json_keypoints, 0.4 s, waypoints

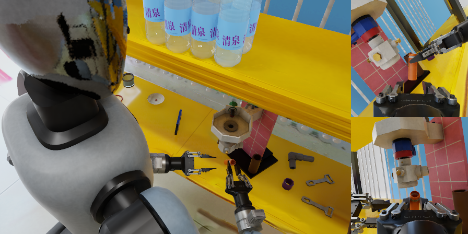R 453 -21 94, 51 86 9, 86 -49 -14, 21. L 416 30 66, 85 -50 -14, -48 -66 -57, 39. Camera -61 -361 924, 42 56 -71, 80 -60 0
{"right": {"points": [392.2, -124.2, 83.1, 435.3, -11.1, 96.5, 470.9, -31.6, 90.7]}, "left": {"points": [313.4, 90.4, 82.6, 401.7, 10.7, 49.2, 430.0, 49.6, 82.5]}}

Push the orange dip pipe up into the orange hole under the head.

{"right": {"points": [391.9, -124.2, 82.6, 438.5, -13.1, 95.3, 467.3, -29.7, 90.6]}, "left": {"points": [339.2, 75.4, 79.6, 427.3, -4.5, 45.9, 456.0, 35.0, 79.9]}}
